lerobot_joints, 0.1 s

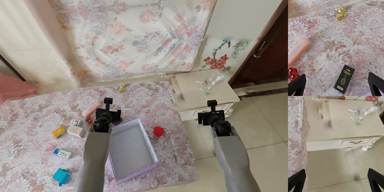R joints 7 -9 0 97 1 -40 1, 587 -295 196, 77 -9 -64, 2 -99 16, 89. L joints -5 8 0 -96 -1 41 1, 596 282 200, 76 7 -64, -2 -99 -13, 89. Torso joints -65. Base. Camera 158 61 936, 60 2 -80, 2 -100 -2
{"right_j1.pos": 6.6, "right_j2.pos": -8.9, "right_j3.pos": -0.3, "right_j4.pos": 96.8, "right_j5.pos": 1.1, "right_j6.pos": -40.1, "right_j7.pos": 0.7, "right_grip.pos": 99, "left_j1.pos": -5.4, "left_j2.pos": 7.7, "left_j3.pos": 0.0, "left_j4.pos": -96.4, "left_j5.pos": -0.5, "left_j6.pos": 41.2, "left_j7.pos": 0.8, "left_grip.pos": 99, "t1.pos": -65.0, "forward.pos": 0.0, "left.pos": 0.0, "turn_left.pos": 0.0}

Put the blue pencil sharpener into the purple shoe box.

{"right_j1.pos": 6.6, "right_j2.pos": -8.9, "right_j3.pos": -0.3, "right_j4.pos": 96.8, "right_j5.pos": 1.1, "right_j6.pos": -40.1, "right_j7.pos": 0.7, "right_grip.pos": 99, "left_j1.pos": -5.4, "left_j2.pos": 7.7, "left_j3.pos": 0.0, "left_j4.pos": -96.4, "left_j5.pos": -0.5, "left_j6.pos": 41.2, "left_j7.pos": 0.8, "left_grip.pos": 99, "t1.pos": -65.0, "forward.pos": 8.5, "left.pos": -5.5, "turn_left.pos": 0.0}
